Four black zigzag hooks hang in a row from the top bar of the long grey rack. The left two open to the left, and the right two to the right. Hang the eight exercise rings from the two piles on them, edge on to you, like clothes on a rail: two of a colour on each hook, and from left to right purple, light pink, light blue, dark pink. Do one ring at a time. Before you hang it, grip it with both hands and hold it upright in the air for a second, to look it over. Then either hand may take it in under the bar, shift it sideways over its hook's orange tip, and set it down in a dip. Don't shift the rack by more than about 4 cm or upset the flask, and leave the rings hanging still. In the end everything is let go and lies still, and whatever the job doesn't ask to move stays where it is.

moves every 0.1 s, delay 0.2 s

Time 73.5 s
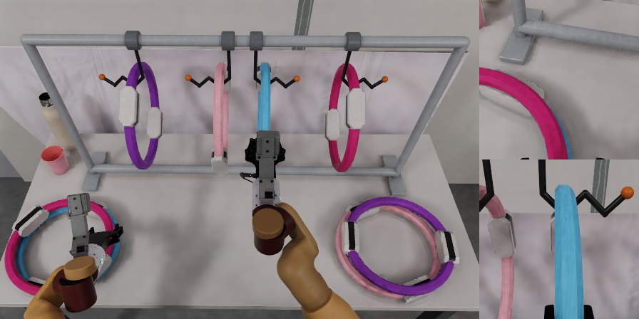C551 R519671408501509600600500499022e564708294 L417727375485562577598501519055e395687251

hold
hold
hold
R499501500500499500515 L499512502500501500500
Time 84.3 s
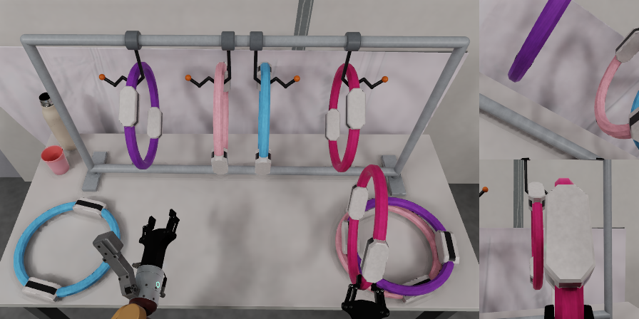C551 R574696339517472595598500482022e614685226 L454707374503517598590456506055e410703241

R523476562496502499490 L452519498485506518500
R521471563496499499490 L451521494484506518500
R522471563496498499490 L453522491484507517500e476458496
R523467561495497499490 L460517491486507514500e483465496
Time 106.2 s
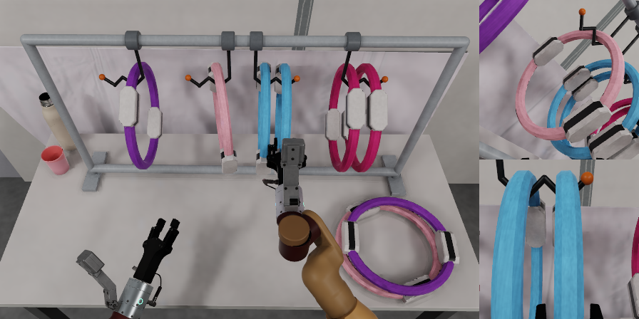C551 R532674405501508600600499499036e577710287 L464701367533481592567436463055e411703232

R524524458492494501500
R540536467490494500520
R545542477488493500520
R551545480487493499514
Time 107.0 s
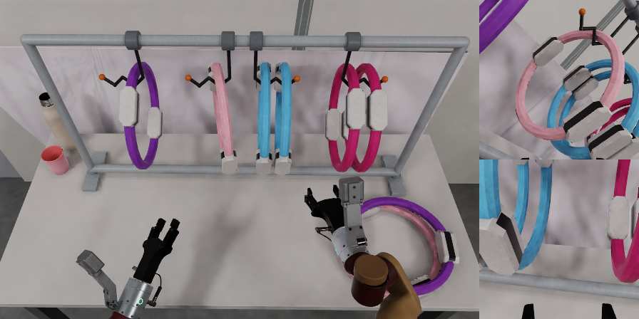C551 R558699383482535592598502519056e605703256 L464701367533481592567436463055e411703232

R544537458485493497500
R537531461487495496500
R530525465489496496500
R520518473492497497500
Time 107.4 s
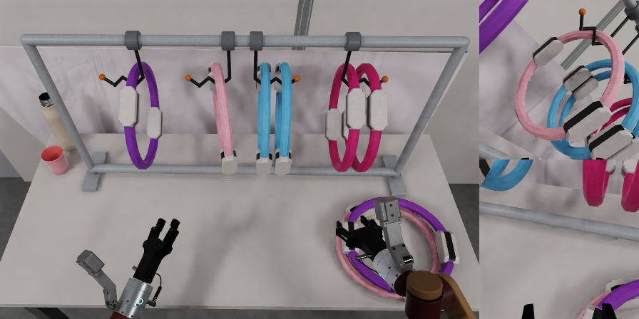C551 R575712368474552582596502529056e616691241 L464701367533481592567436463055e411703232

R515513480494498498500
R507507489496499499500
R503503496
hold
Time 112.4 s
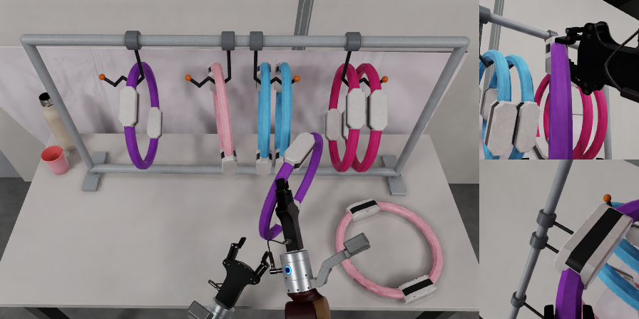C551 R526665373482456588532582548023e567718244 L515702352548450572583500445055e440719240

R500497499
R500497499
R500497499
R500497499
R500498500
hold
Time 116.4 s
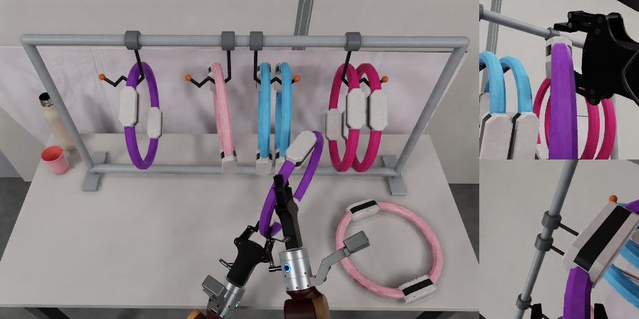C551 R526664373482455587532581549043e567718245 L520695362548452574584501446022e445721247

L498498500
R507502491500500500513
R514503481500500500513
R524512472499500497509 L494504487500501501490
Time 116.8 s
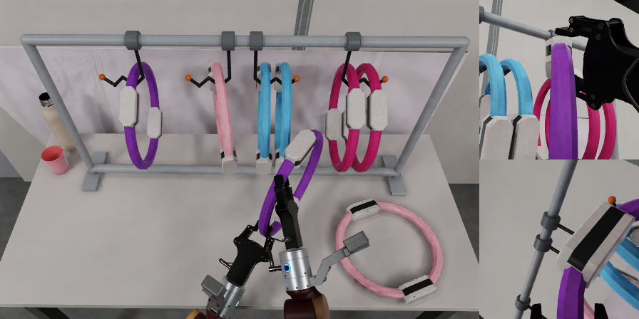C551 R527664372482454587531581549047e570717242 L520695362547452574584500446022e444721246

R531520468498501495500e535481458 L489507474500503502490
R530533480495501488500 L479513459499503502490
R525542492494500481500 L471514450499502502490
R521542500493499478500 L460515455497498501490
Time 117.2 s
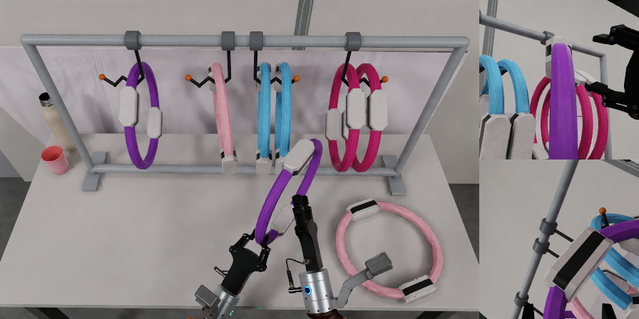C551 R538671362479458588538580547056e580712232 L515697353551452572582502443022e438718239

R518540504491499477500 L451513463495494500490
R517535505490499477500 L443510474494489499490
R516533504490499478500 L440510482493486499490
R517532504490499478500 L437508488492484499490
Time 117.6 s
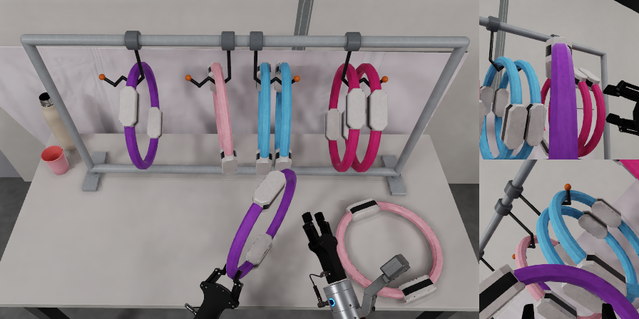C551 R545687363467476591562568540056e594704228 L497702337544456578587499450022e427708222

R517531504490498478500 L437507491492483499490
R518530503490498479500 L436506494493483499490
R520530502490498479500 L436506495493482499490
R521529500489498479500 L435504498492482500490
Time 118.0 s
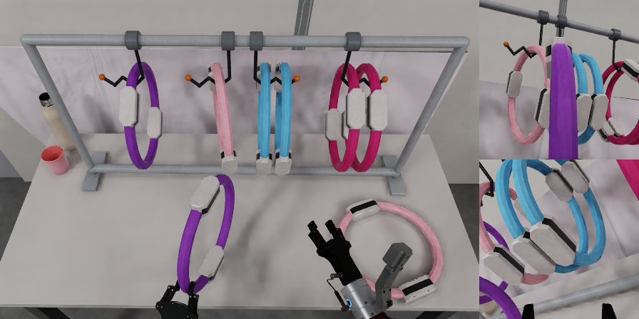C551 R552700365461500592579550534056e606697229 L471704332523464590596492473022e422697209

R522528499488498479500 L436503501492482500490
R523526497488497479500 L438500510493483501490
R524524496488497479500 L440498517493484501490
R526523494488498480500e518479508 L454490534494489502490
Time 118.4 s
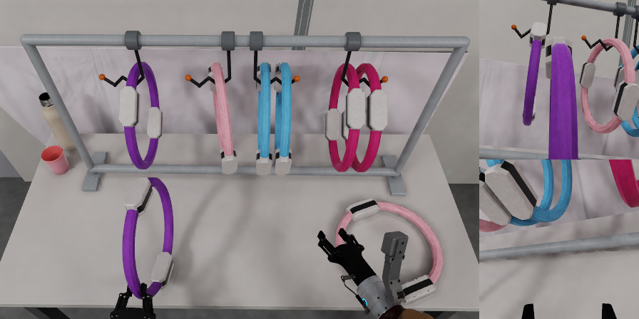C551 R560712365461527588590530531056e615688232 L444706332497474597599489500022e420690204

R526521493488497480500e516480508 L467485548496494502490
R524517493489497483500 L478476556498498503490
R521512494491498486500 L482474558498499503490
R516509494493499490500 L486471558498500503490
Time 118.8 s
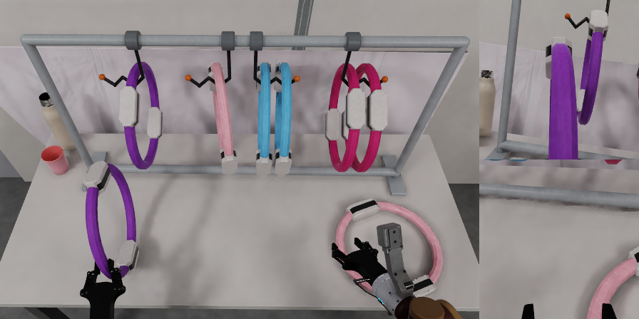C551 R571722362469551580595508531056e622681236 L427702349487483598599492512022e415693212

R511506496495499493500 L487470558497501503490
R505503498498500496500 L488468558497502503490
L488466557497502504490
L487463555496503504490
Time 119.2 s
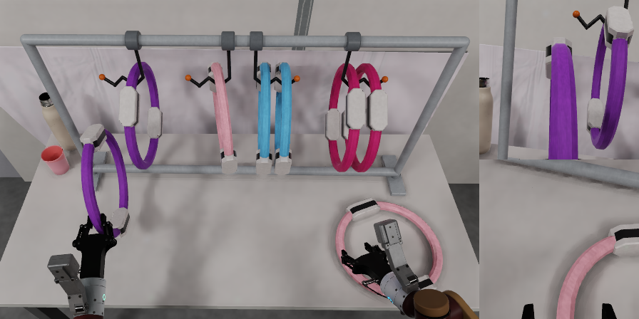C551 R576724361474559576595500532056e624676238 L422692373489489599599495510022e408698230

L488461554495503503490
L486457551494503502490e492493555
L486455550493504502490e493488555
L487458540494504502490
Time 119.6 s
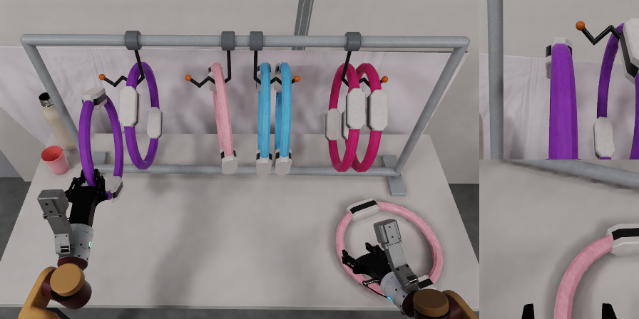C551 R576724361475559576595500532056e625676238 L416679394495499600600498505022e402697251

L488461532495503501490
L491473522496502501490
L493478515497502501490
L496490508
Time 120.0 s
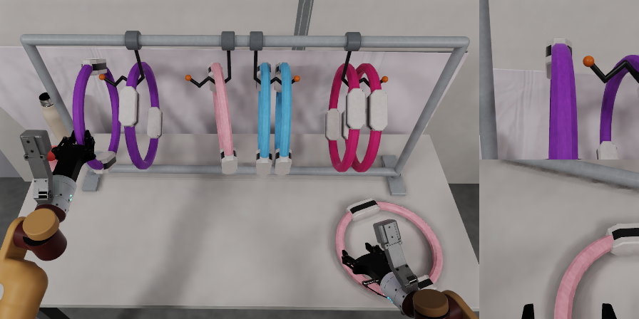C551 R576725361475559576595500532056e625676238 L412665408500507600600500500022e399691267

L497496503
L498501501
hold
hold
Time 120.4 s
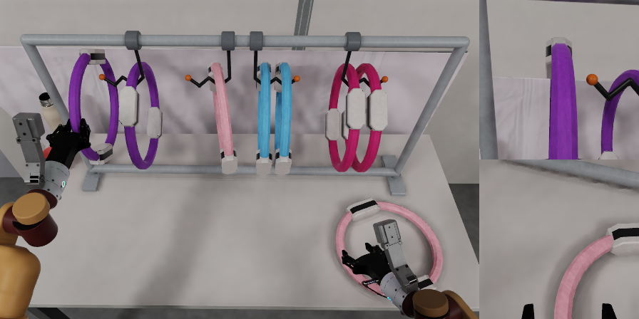C551 R576725361475559576595500532056e625676238 L411662409501509600600500499022e399689271

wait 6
R499506502499501500500 L511499500
R498513505 L522499499
R497517508499503500500 L536499499
R498519509499504500500 L542500499501500500490
R496515508 L535509498
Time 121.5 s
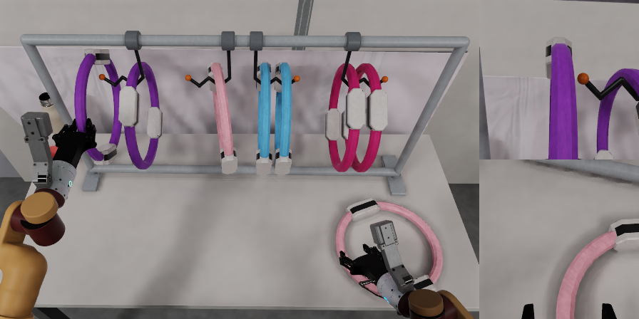C551 R575729362477561576596499529056e624678240 L418662410500509600600500500022e401691272

R498511507499502500500 L523518498
R499504504 L509521499
R499500502 L505520500
L501514500
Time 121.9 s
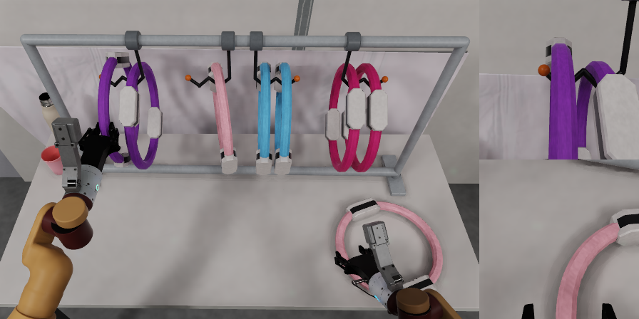C551 R574734364479562576596500527056e623682243 L428667410501508600600501499022e404695274

L501511500
L501506500
L501503500
L501503500
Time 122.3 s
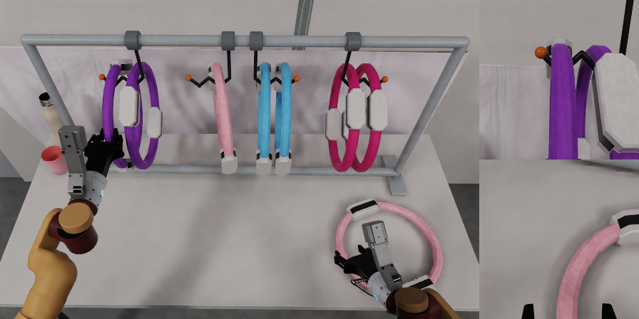C551 R574734364479562576596500527056e622683243 L428671410501508600600501499022e405696273

L501503499
L501503499
L501502500
L501502500
L500502500
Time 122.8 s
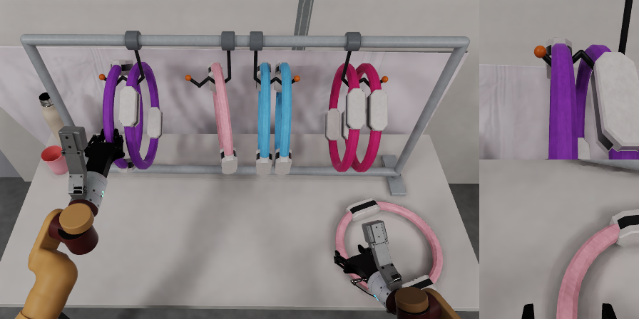C551 R574734364479562576596500527056e622684244 L428671410501508600600500499022e405696273

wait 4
R500513502 L500501500499500500515
R500526504 L500501500499500500515
R499530504 L500500500500500500512
R498527505500500499500
R498520504
R498514503
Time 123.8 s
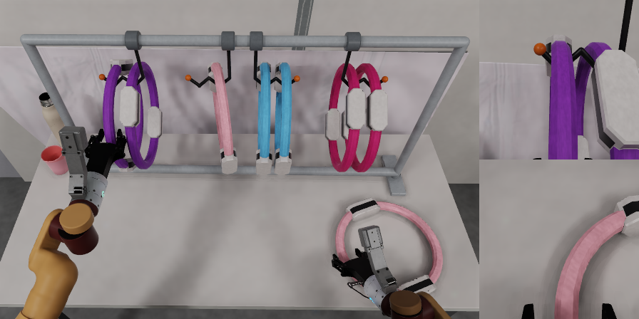C551 R574745366480562576596499526056e620687245 L428671410501509600600500499035e405696272

R499506502500500501460 L500499490
R499501500500500501460 L499498480
R499499500500500500460 L498497469
R500499500500500500474 L498497463
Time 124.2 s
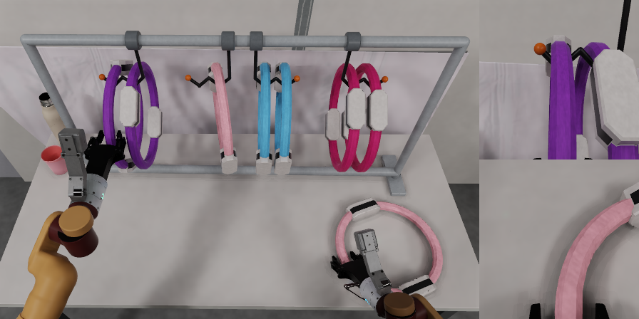C551 R573748367480562576596499526035e619689246 L428671407501508600600500499035e404696270

R500499500500500500478 L499498468500500501521
R500499500500500500478 L499498474500500500521
R500499500500500500478 L500498486500500500513
L500499496
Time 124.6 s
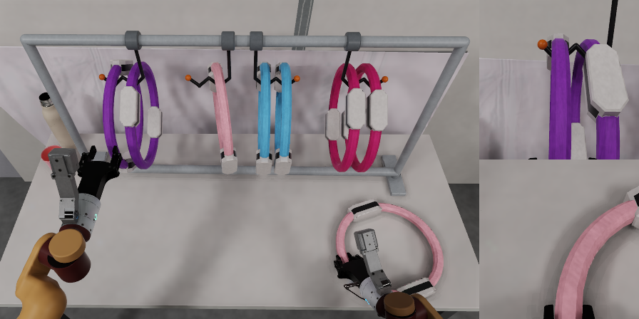C551 R573748367480562576597500526023e619689246 L428670393501508600600500499053e401695259

hold
hold
R500485500 L512504496502502500500
R500470500 L524510493504503499500
R480458502509501504490 L541519487506506498500
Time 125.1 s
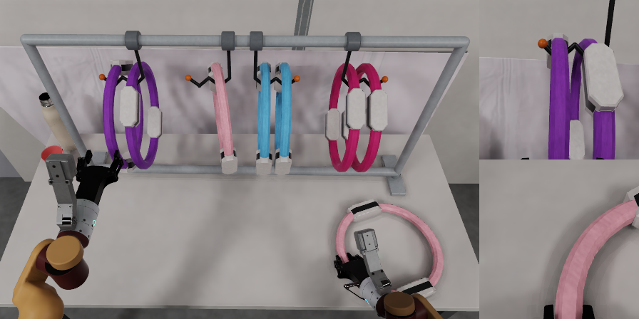C551 R573747366480563575597500526023e618689245 L429670392501507600600501499055e401696256

R460456502516502510490 L550523483508508498500
R445462496518502515490 L554527479508509497500
R444465493519503517490 L553527476508509497500
R443465488519502520490 L552526473507510497500
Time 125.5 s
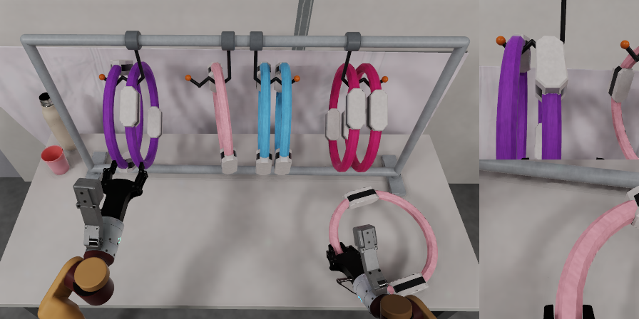C551 R561729367476544586597507524023e615692241 L447677387510494599600499490055e405700251

R445464485518502521490 L550526471507510497500
R449461483517501522490 L548526470507509497500
R452458482516500524490 L547526468507509496500
R459458484515498526490 L546525466507510496500
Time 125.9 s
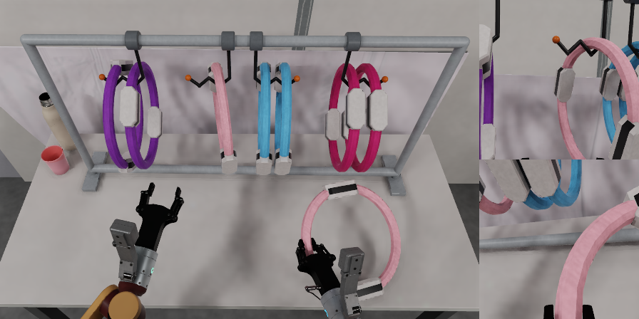C551 R542715362470516594593526525023e606699234 L465684377521482596598499478055e410704246

R464459487513497527490 L544525465507510497500
R473461493511497527490 L543524464507510497500e518510484
R477461497510497528490 L543524463506510497500e519510485
R487457505510497527490 L541523462506510497500
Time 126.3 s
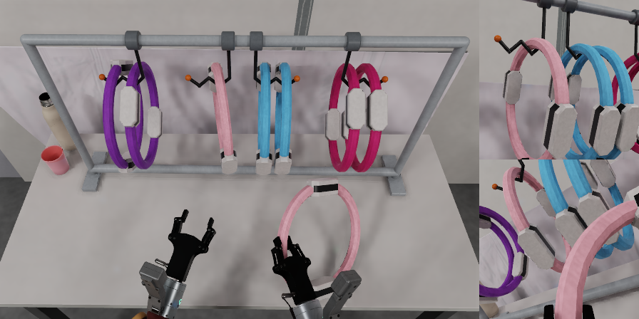C551 R525695355468482593574557536023e593706230 L487694362535467588593499463055e417709240

R493453511510496527490 L541522462506511497500
R499455513509498523490 L536519467505509497500
R501461513508498520490 L531515473504507497500
R501471511506498515490 L522510481503506498500
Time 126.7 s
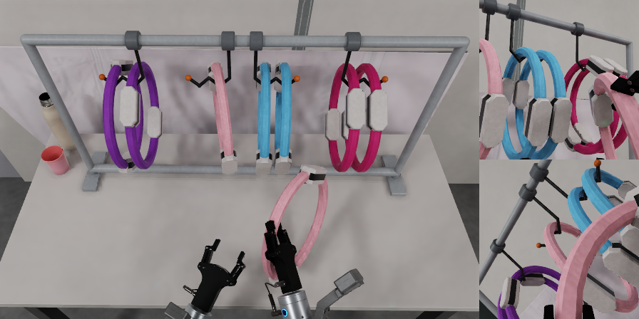C551 R522678358476461589547576545023e583712234 L504701348545458579587500450055e424712237

R501479508505499510490 L516508487502504499500
R500488504503500505490 L508503494
R499495501 L503500498
R499498500
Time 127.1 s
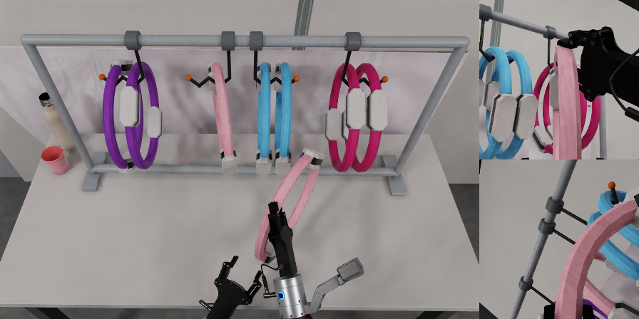C551 R523670362482453586533580550023e578715239 L511705342549455575584500445055e427714237

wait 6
L507494508499500501500
L515488515
L517485517
L515487517
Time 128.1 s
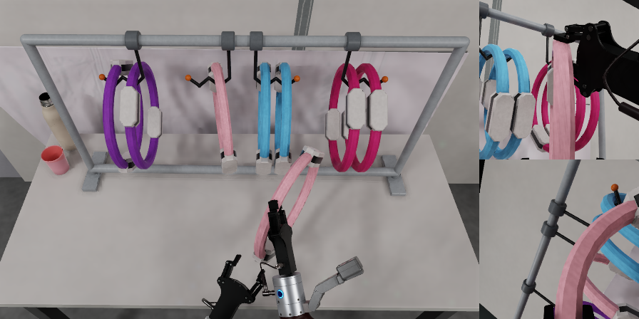C551 R523669362482453586533580551023e577715239 L513703345549456575584500446055e429715238

L510492514
L507495510
L504499505499499500460
L502500502499499500460
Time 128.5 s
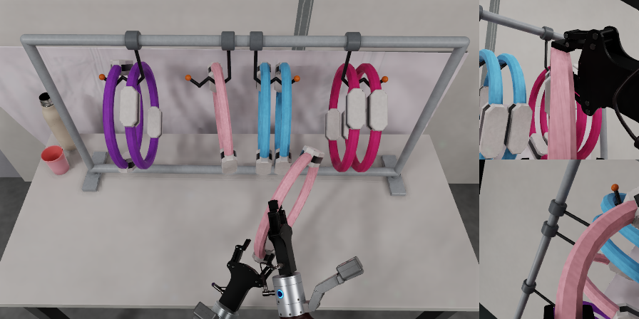C551 R523669362482453586533580551023e577715239 L517699351549455575584500445055e432717243

L501501500499500500460
L500502500499500500476
L500502500499500500479
L500502500499500500479
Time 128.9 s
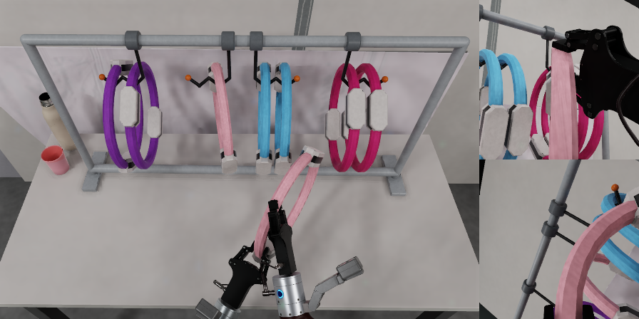C551 R523669362482453586533580551023e577715239 L518698351548455575584500446022e433718243

L500502500500500500479
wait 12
R501500500500500500522
R500500500500500500522
R500500500500500500519
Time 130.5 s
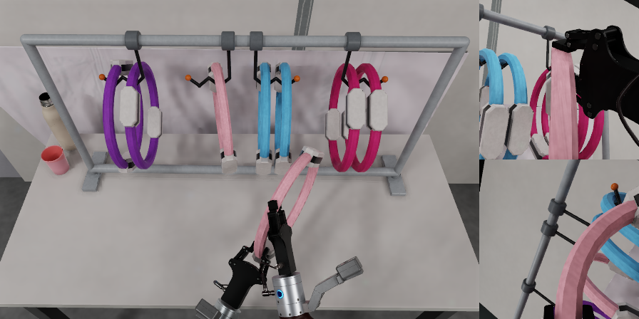C551 R523670362482453586533580551025e577715239 L518698351548455575584500446022e433718243

R499503500499500499505 L500497500
R499503501 L499496500
R499503501 L499496500
R499503500 L500497500
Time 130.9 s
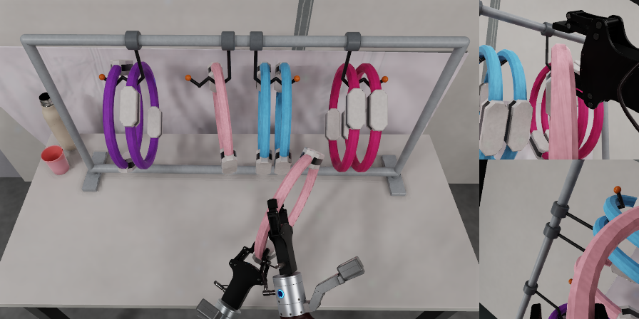C551 R523669362482452586534579551044e577715239 L518699351548456576584500446022e433718243

R505504492499500500512 L500498500
R511505484499500500512
R521508476500500499508 L491502488499500501490
R527513472 L482507477498500502490
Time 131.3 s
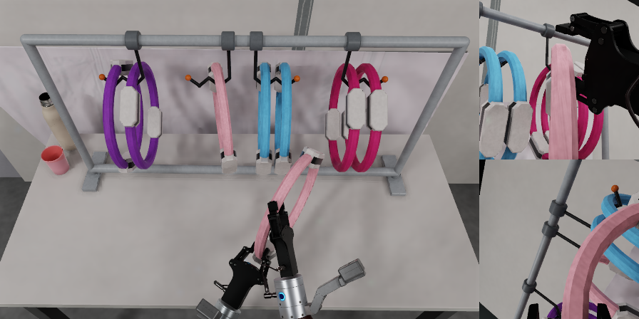C551 R525670359482453586533580551054e580713235 L518699351548456576584500446022e431717241

R527525483497501493515 L465513468496499503490
R525534495494501488515 L452514465495497503490
R523537508493501486510 L442513471494492502490
R520538517493501484500 L438510478492488501490
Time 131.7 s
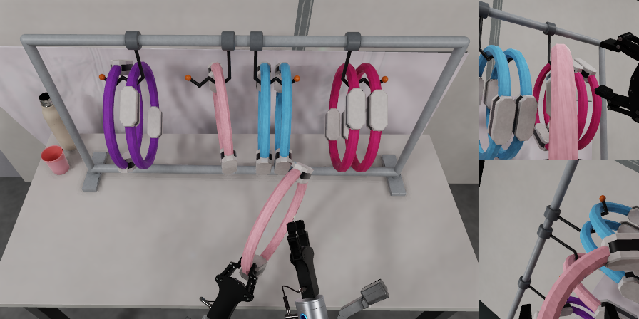C551 R536678352478457588540578548068e590707228 L505703339548461578585500447022e422709232

R518536523493501484500 L435506488491484501490
R517533525493500484500 L435504495490482500490
R515527523494500486500 L443497516491482500490
R514522520496501488500 L452492533491482501490e502497493
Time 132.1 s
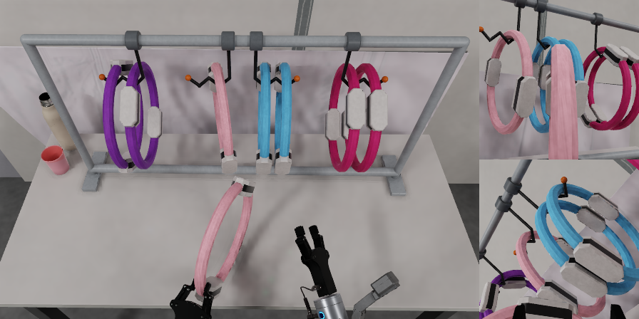C551 R542693361470472591557571541069e598703230 L479705333529471591595495468022e412698220

R510515514497500491500 L470481549494486502490e510515508
R507511511498500494500 L484476557496489502490
R504505506499500497500 L493468561498493502490
R502502502 L497466561498495501490
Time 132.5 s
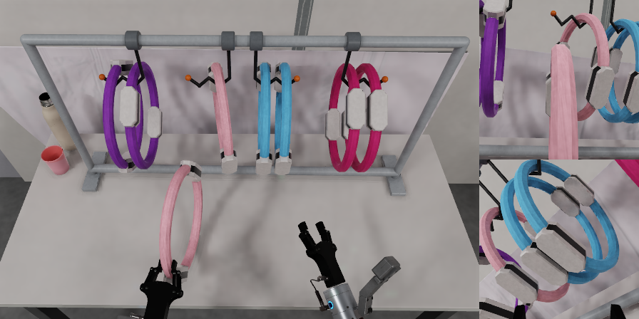C551 R546701367467480592566565538069e601703234 L465702350510483598599494489022e414699223

L500463560497496502490
L500461559497496502490
L500458557496497502490
L500457556495498502490
